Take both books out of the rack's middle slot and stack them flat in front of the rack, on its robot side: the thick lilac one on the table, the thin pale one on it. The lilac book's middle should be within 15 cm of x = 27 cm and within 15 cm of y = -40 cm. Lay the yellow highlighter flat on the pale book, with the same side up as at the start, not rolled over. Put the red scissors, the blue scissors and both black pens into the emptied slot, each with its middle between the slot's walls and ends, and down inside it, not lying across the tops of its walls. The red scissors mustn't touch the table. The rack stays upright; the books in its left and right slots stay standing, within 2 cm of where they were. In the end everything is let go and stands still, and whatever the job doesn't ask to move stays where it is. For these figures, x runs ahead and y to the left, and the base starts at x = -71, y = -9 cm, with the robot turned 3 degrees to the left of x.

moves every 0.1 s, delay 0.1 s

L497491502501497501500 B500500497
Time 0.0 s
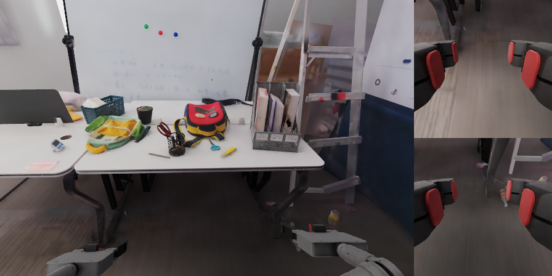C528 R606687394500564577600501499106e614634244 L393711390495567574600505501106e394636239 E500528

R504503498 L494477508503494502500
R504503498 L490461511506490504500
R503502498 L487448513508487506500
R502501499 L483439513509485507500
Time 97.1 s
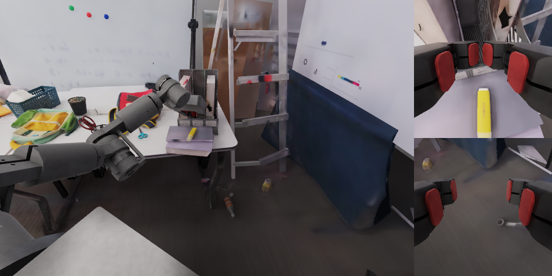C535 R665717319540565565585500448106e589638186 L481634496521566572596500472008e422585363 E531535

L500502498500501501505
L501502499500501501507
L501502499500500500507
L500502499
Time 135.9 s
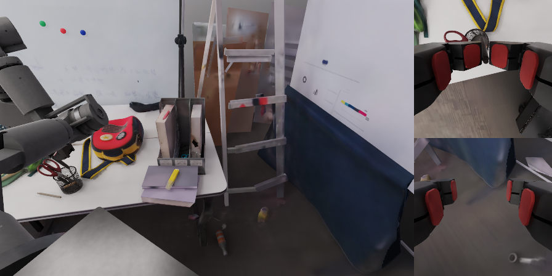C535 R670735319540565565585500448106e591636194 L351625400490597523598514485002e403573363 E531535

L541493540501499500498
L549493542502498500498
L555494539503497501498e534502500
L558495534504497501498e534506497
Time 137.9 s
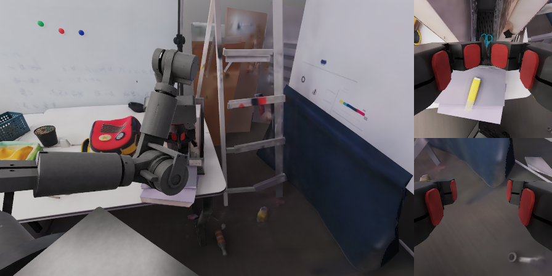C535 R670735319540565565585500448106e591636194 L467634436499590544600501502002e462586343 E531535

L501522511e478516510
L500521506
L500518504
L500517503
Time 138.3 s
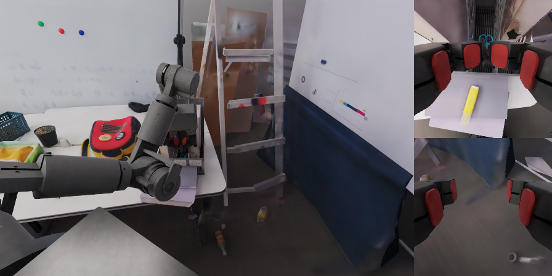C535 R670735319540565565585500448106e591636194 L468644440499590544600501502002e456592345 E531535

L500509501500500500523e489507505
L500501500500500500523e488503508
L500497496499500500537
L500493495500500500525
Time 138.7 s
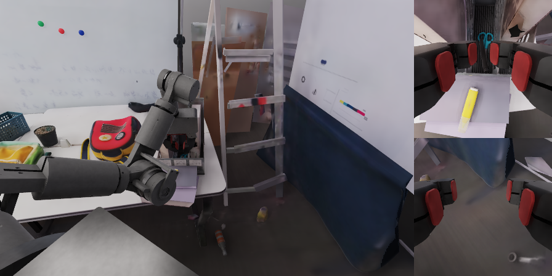C535 R670735319540565565585500448106e591636194 L467647440499590544600501502036e453595345 E531535

L500489489500500500527
L500484484500500500535e497498503
L500482480500500501540e497498504
L500481478499500500540
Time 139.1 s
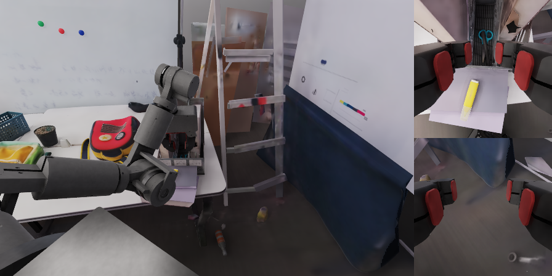C535 R670735319540565565585500448106e591636194 L468641435499590544600501502075e453594346 E531535

L499481481500500500515
L499484485500500500527
L500491492
L500498498
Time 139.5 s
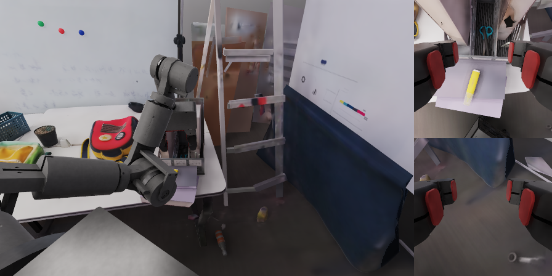C535 R670735319540565565585500448106e591636194 L467635428499590543600500502106e454592346 E531535

hold
Le496500503
Le496499503
hold
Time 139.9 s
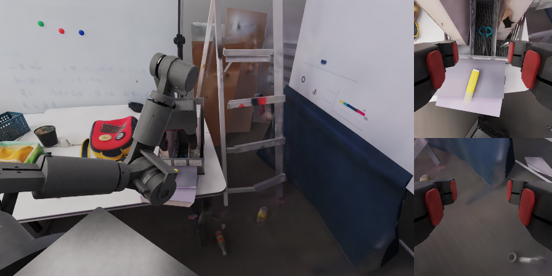C535 R670735319540565565585500448106e591636194 L468634428499590544600500502106e454592346 E531535

hold
hold
L490500500500498500500
L481500499499497499500
L465500497498494498500
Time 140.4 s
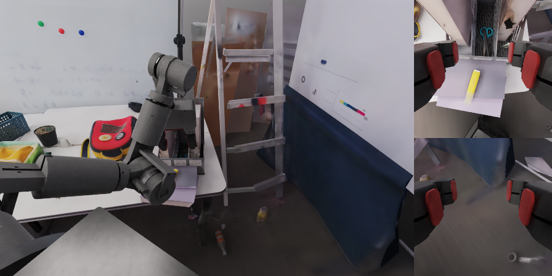C535 R670735319540565565585500448106e591636194 L466634428499590544600500503106e453592347 E531535

L451500496497492497500
L440500497497490496500
L433500498498488496500
L432500497498487496500
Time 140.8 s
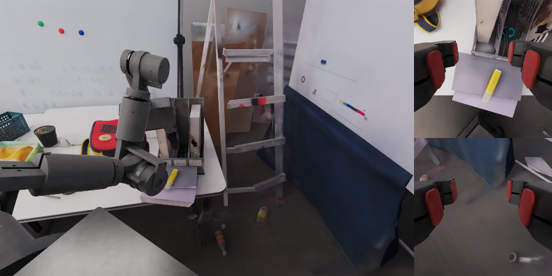C535 R670735319540565565585500448106e591636194 L443635426498592539598496517106e444593351 E531535

L432499497498486496500
L431499496498486496500
L432498495498486496500
L432498492499485496500e474492508
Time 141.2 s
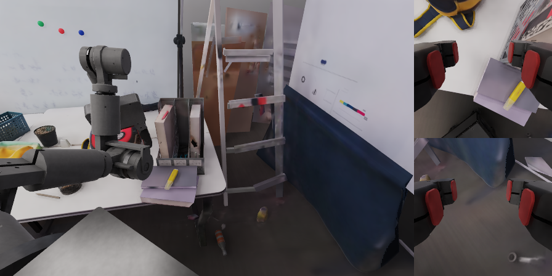C535 R670735319540565565585500448106e591636194 L414635424495593536593490537106e430592356 E531535

L433497490500485496500e476492506
L433496486501484496500
L434496483501483496500
L436496479501483496500
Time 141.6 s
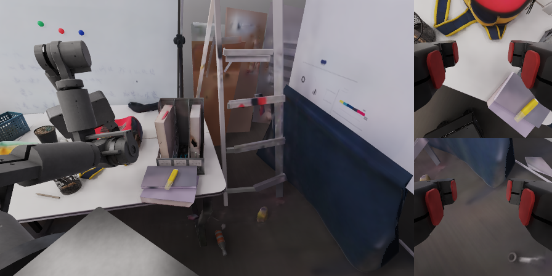C535 R670735319540565565585500448106e591636194 L386634419493594535581485557106e418589359 E531535

L436495476502484496500
L438494472503484496500
L439493468503483496500e471490500
L443494464503483496500e474489499
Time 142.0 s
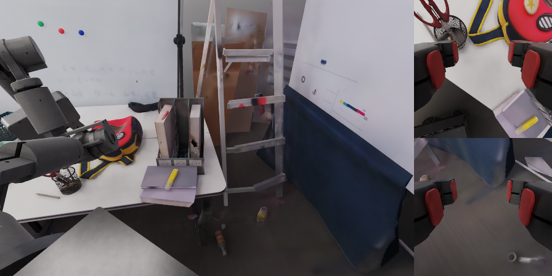C535 R670735319540565565585500448106e591636194 L359632408491593536563478574106e403587359 E531535

L444494461503483496500
L450494462503484497500
L456494464504486498500
L469496474503490498500
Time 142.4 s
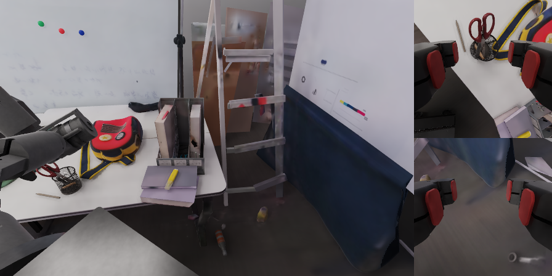C535 R670735319540565565585500448106e591636194 L337629392487592538543471586106e391583358 E531535

L480497483501493498500e493489501
L490498492501497500500e500491503
L497499498
hold
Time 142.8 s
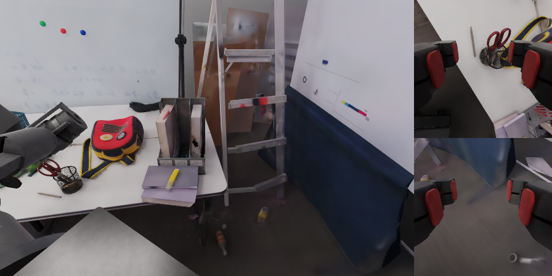C535 R670735319540565565585500448106e591636194 L330629386486591538535469588106e387580357 E531535

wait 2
B499495494
B496491489
B494487485
B491485482
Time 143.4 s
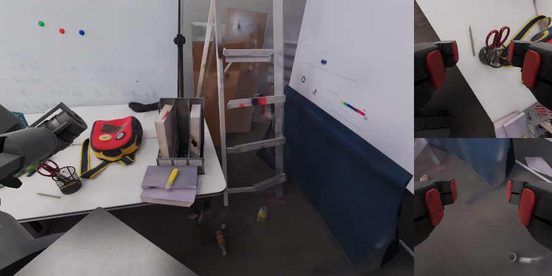C535 R671735318540565565585500447106e591636193 L331629386486591538535468588106e388580357 E531535

B491484481
B490483480
B490483480
B490483480
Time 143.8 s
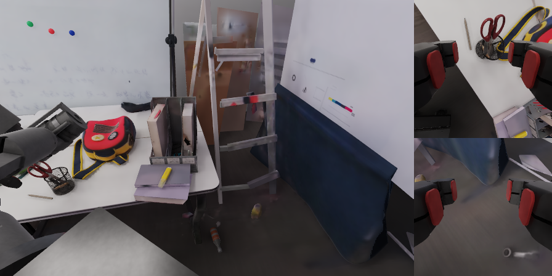C535 R671736317541565564584500446106e590637193 L332630389486591539536468588106e389582359 E531535

B490483480
B491483479
B493487484
B496491490
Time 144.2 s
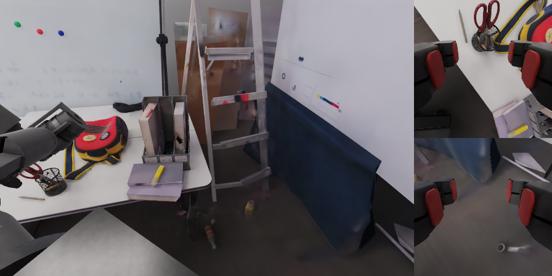C535 R669735322540565565585500447106e589636197 L329629389486591538535468588106e385580360 E531535

B498495494
hold
hold
hold
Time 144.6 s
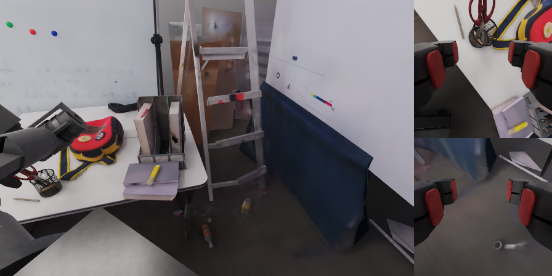C535 R674733319540565565585500447106e595634194 L335627387486591538535468588106e392579358 E531535

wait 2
L497507501500501503485
L493515503501501505485
L491520504501502507490
L491522504501502508490e528520499
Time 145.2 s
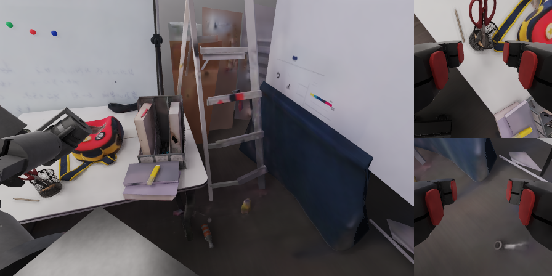C535 R674733319540565565585500447106e595634194 L333631387481590539538470587083e395584357 E531535

L489522503502502509489e531519499
L490523503502502508481
L491521505501502506500
L492519505500501505484
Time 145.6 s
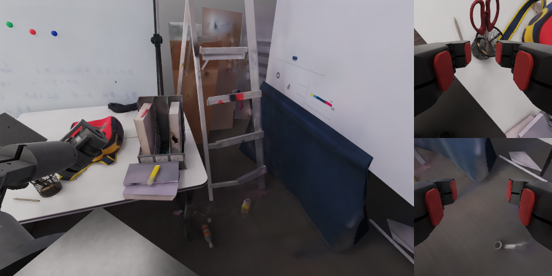C535 R674733319540565565585500447106e595634194 L329641389472586543544472585056e406593355 E531535

L493516506500500503489
L495514506500501501511
L495512506e509500501
L495511506e509498502
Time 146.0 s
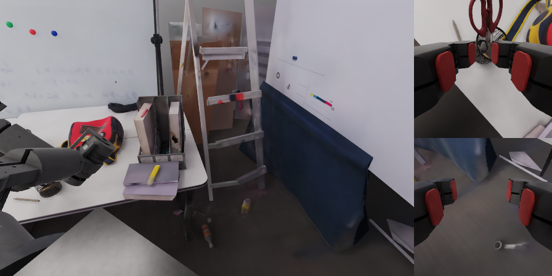C535 R674733319540565565585500447106e595634194 L326647392469585543546474585028e411598353 E531535

L497510506500500500515
L497509505
L498505503500500500481
L499501501500499500491
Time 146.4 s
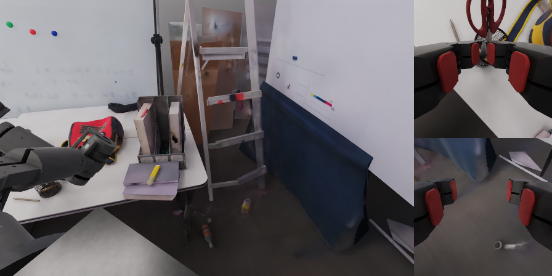C535 R674733319540565565585500447106e595634194 L324651394469585543547474584021e413598353 E531535

L500500500500499500512
hold
hold
L500500499500500500505
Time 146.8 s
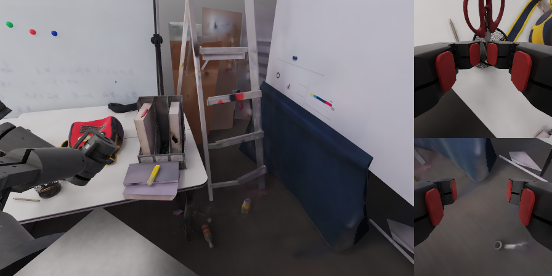C535 R674733319540565565585500447106e595634194 L324652394469585543546474585015e413598353 E531535

hold
hold
hold
hold
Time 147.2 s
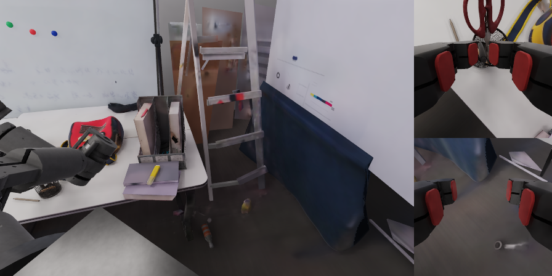C535 R674733319540565565585500447106e595634194 L324652394469585543546474585021e413598353 E531535

hold
hold
L500500500500500500485
L500500500500500500485
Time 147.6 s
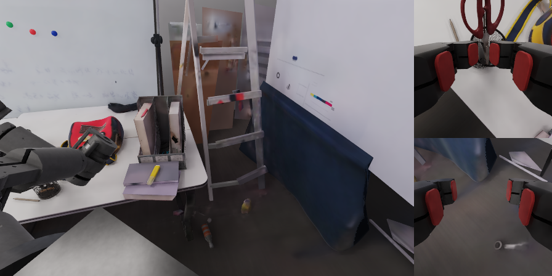C535 R674733319540565565585500447106e595634194 L324651394469585543546474585012e413598353 E531535

hold
hold
L501494499
L502488497e499490506
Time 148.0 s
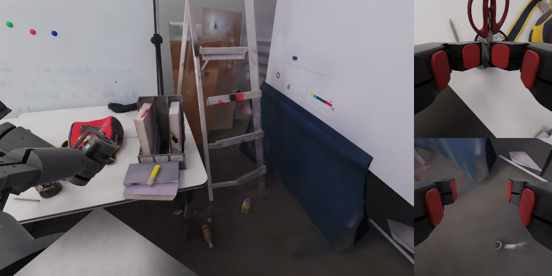C535 R674733319540565565585500447106e595634194 L324651394469585543546474585002e413598353 E531535

L504485495e499488507
L504484494
L506477491
L509469488
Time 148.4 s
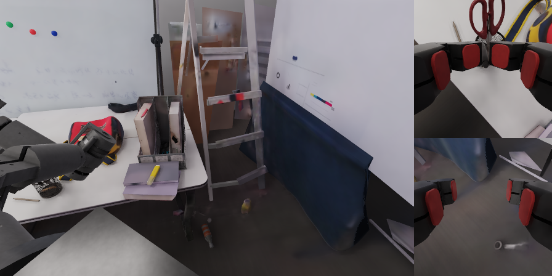C535 R674733319540565565585500447106e595634194 L326645392469585543546474585002e412594355 E531535

L510466487
L509466486
L507472489e491477509
L506479492e496479508
